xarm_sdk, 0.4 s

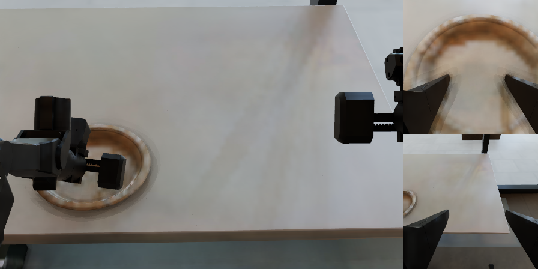R 353 -250 286, 78 1 -62, 0 -100 -1, 86. L 512 228 16, 62 -10 -78, -17 -98 -1, 86. Camera -156 17 733, 73 -2 -68, -2 -100 0
right.set_servo_cartesian([352.8, -250.0, 285.9, -178.9, -51.7, -0.9])
right.set_gripper_position(850)
left.set_servo_cartesian([511.7, 227.6, 16.3, -179.3, -38.9, -10.4])
left.set_gripper_position(848)

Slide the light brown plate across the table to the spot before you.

left.set_servo_cartesian([511.8, 200.7, 12.3, -180.0, -37.6, -10.0])
left.set_gripper_position(850)
